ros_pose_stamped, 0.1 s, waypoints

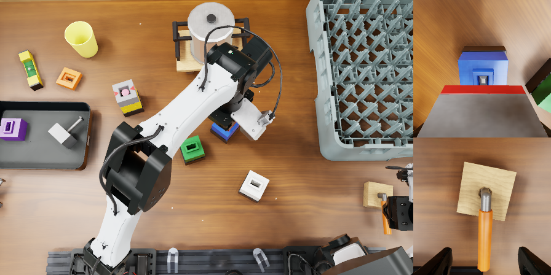R 110 -401 100, 19 1 -98, -1 -100 -1, 54. L 337 -23 114, 1 -1 -100, -77 64 -1, 52. Camera 33 24 898, 30 0 -95, -1 -100 -1
right_pose: {position: {x: 0.1101, y: -0.4013, z: 0.1000}, orientation: {x: -0.995, y: 0.005, z: -0.097, w: 0.003}}
right_gripper: {position: 0.0540}
left_pose: {position: {x: 0.3369, y: -0.0234, z: 0.1141}, orientation: {x: -0.423, y: 0.906, z: -0.006, w: 0.003}}
left_gripper: {position: 0.0524}

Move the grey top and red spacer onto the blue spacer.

right_pose: {position: {x: 0.1097, y: -0.4006, z: 0.1003}, orientation: {x: -0.996, y: 0.005, z: -0.091, w: 0.000}}
right_gripper: {position: 0.0541}
left_pose: {position: {x: 0.3391, y: -0.0237, z: 0.1083}, orientation: {x: -0.426, y: 0.905, z: -0.003, w: 0.001}}
left_gripper: {position: 0.0422}
